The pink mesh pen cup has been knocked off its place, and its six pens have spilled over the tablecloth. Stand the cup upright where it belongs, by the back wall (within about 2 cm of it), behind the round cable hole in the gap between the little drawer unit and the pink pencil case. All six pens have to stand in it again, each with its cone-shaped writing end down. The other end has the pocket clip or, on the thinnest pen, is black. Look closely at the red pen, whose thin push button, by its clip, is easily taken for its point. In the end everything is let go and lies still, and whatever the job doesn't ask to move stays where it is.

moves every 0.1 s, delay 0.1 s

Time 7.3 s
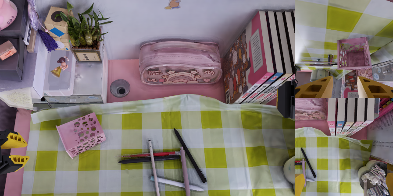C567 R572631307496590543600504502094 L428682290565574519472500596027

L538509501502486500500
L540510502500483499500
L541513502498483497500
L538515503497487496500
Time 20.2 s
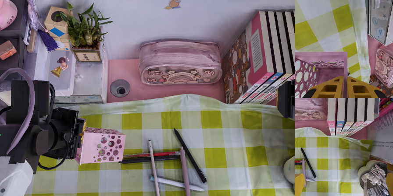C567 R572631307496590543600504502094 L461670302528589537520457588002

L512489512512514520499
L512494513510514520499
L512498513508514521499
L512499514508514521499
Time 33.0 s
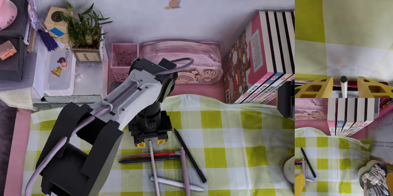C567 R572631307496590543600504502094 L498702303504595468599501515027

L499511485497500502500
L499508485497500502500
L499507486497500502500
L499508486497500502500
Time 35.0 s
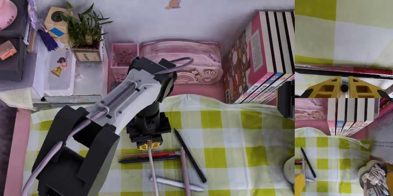C567 R572631307496590543600504502094 L497696301503594466599503516006

L502474509508500500495
L501485504505500501495
L502489502503501501495
L502489502
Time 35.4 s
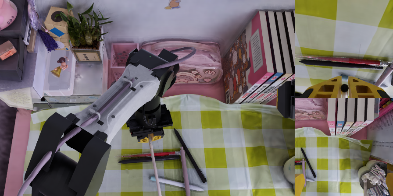C567 R572631307496590543600504502094 L498691303503596471598502518006

L502489502
L502490503
L502492502
L502493502
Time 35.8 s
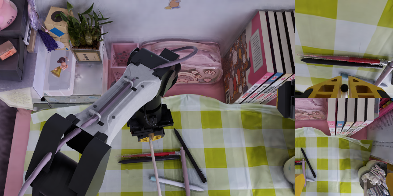C567 R572631307496590543600504502094 L498689304502596472599502517006

L501495501
L500497500
hold
hold
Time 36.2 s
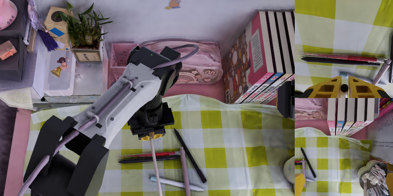C567 R572631307496590543600504502094 L498688304503596474599502517006

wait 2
L501486505507500501495
L502472510513500502495
L501462517520498504495
L499460522524496505495
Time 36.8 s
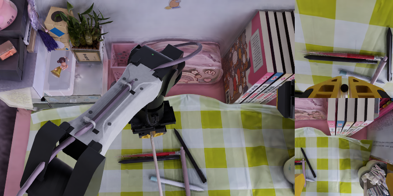C567 R572631307496590543600504502094 L499682306502598481599501516006

L495465525525494507495
L493468528525493509495
L491470529525492510495
L491469530525492510495
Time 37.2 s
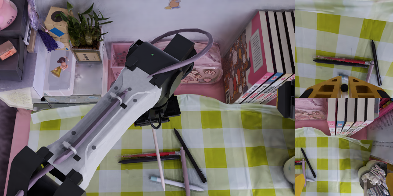C567 R572631307496590543600504502094 L499669311496600506598503520006

L490468531526492510495
L490466532526492509495
L489466533526492509495
L489466533527492510495
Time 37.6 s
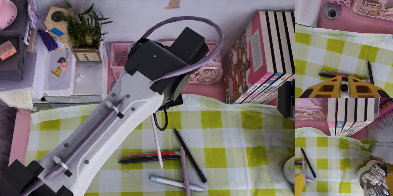C567 R572631307496590543600504502094 L497659319487595529596505527006

L489466533527492510495
L489466532526492511495
L488465532526492511495
L488465533527492511495
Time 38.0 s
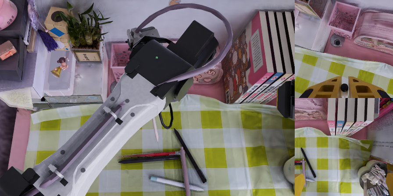C567 R572631307496590543600504502094 L495648328477583551594505534006

L483476531524492513495
L477485529521492516495
L473485528520491517495
L471482528519490518495
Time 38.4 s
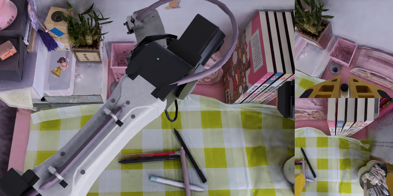C567 R572631307496590543600504502094 L493640338467564570591501541006

L471478530520490517495
L472479531520490518495
L475497532513492520495
L479513533506493521495
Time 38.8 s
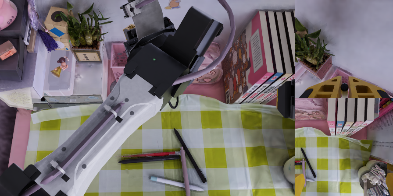C567 R572631307496590543600504502094 L489630348458540581587495548006

L482522526499494519495
L487541519494496517495
L492554515492498513495
L494563510492499510495
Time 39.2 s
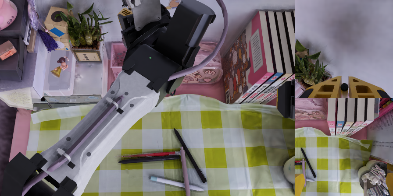C567 R572631307496590543600504502094 L486629355451528583586498551006

L495568506492499508495
L495570503492499508495
L495571502493499507495
L493562507491500504495
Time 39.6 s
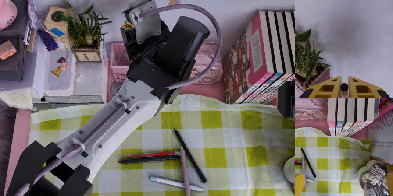C567 R572631307496590543600504502094 L486642356451527583586500551006

L491554511488500502495
L489543518488500498495
L488537522488499494495
L490532522490499492495
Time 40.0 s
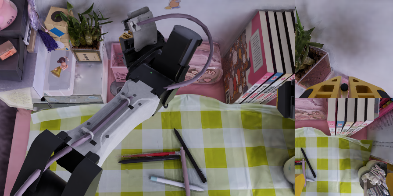C567 R572631307496590543600504502094 L484654358451535580586506550006

L492531520492499491495
L496525511495500495495
L499520504497500498495
L499517501497500500514
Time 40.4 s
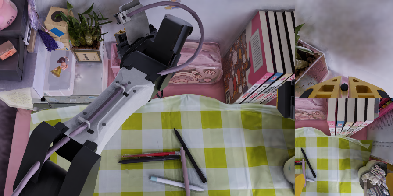C567 R572631307496590543600504502094 L482656362454542578586502550006

L498517501497499501511
L498517501497499501507
L498516501497500501500
L498516501497500501500
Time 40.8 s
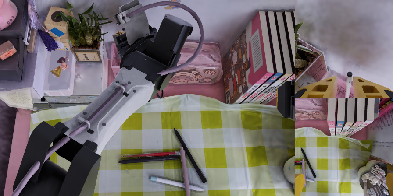C567 R572631307496590543600504502094 L482657362454543578586501551017

L498516501497500502500
L497502500500500500500
L496488498503500498500
L501475493504500498500
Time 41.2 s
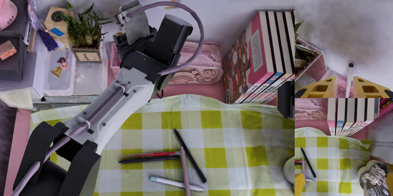C567 R572631307496590543600504502094 L482657362454543578586501551017

L506463487505499499500
L515462478499501495514
L523461475497502490514
L520466483500502488507
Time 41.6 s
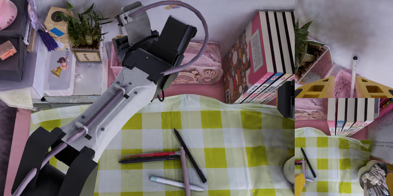C567 R572631307496590543600504502094 L483654356453548575587507550026

L518474485499500487500
L515483484495500489500
L517487485495499490500
L518492489497500491500
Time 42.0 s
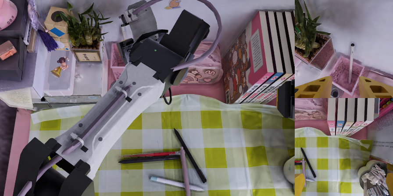C567 R572631307496590543600504502094 L488649350457557570587505549030

L515497491497499493500
L510501492496499495500
L508500494497498496500
L508499495497498497500
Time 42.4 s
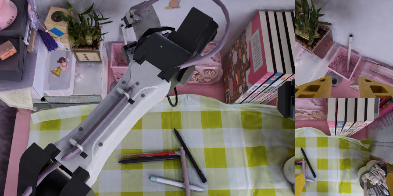C567 R572631307496590543600504502094 L490647345460563567587503549030

L508499495498499498500
L508500495498499498500
L507500496
L506500499
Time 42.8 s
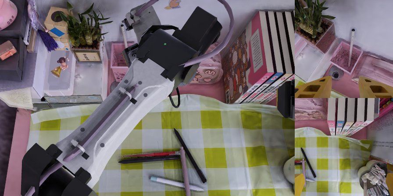C567 R572631307496590543600504502094 L491646343460566563586504551030

L505501501
L505501501
L504501501
L504501501
